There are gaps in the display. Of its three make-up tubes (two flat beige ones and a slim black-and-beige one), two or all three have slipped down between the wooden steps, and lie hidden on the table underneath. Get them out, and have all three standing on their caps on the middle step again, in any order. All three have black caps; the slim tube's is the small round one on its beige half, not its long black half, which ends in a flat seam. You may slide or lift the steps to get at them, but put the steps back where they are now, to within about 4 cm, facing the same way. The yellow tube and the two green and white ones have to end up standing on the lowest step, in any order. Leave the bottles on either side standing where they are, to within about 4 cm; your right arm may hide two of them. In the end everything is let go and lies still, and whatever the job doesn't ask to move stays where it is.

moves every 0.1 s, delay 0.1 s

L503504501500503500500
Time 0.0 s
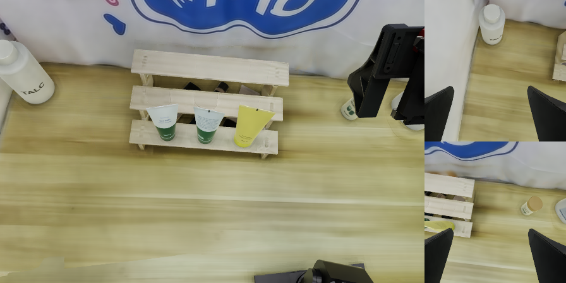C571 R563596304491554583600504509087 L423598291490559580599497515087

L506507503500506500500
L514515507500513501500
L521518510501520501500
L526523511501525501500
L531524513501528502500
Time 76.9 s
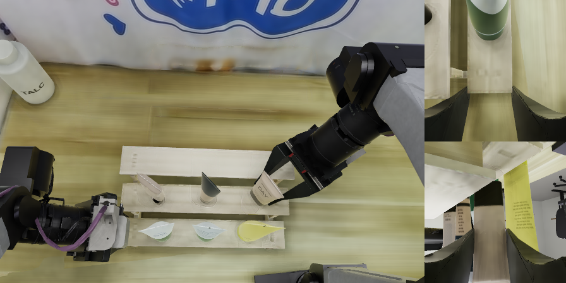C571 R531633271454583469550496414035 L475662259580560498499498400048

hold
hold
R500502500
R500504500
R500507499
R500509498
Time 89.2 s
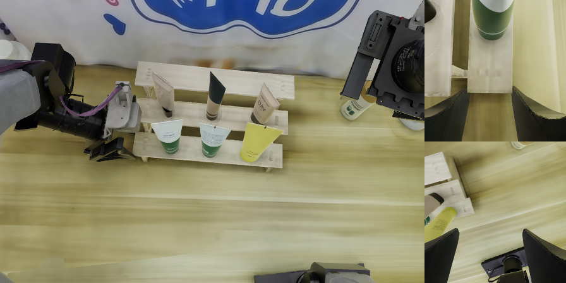C571 R565609300513589544594503467074 L476662301581559494497495400048

L497500517502499502490
L497500517502499502490
L497500517502500502490
L497500513502500503490
L497500511503500503490
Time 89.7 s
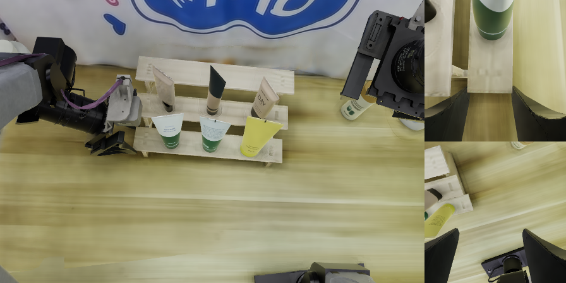C571 R565609300513589544594503467074 L477662304581559494497495400048

L497500509503500503490
L496500509502499503490
L496500509502499502490
L497500509502499502490
L497500507502500502490
L498500505
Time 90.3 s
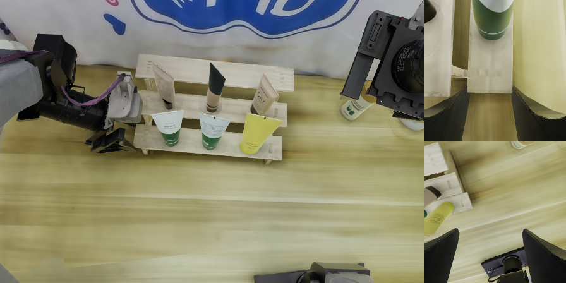C571 R565609300513589544594503467074 L476662305580559495497495400048

L498500504
L498500502
L499500502
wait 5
L499500500501500500518
L499500500501500500518
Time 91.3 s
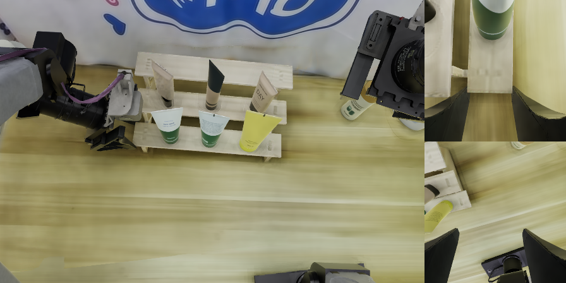C571 R565609300513589544594503467074 L476662306580560496497497400052

L500501498500500500514
L500503492497500500500
L500503491496500500500
L499503492497500500500
L496501493
L492498493
L484489491
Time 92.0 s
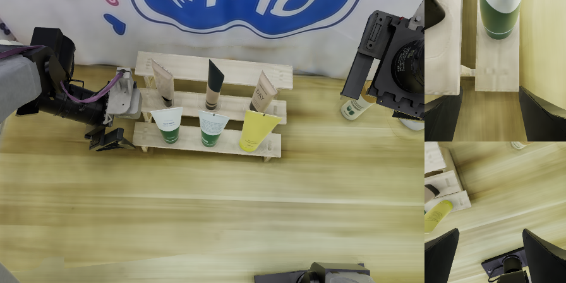C571 R565609300513589544594503467074 L475662307580560497497498400066

L478480490499500501500
L478467489503501502500
L480456489508501503500
L490450486509502502500
L498450485508502501500
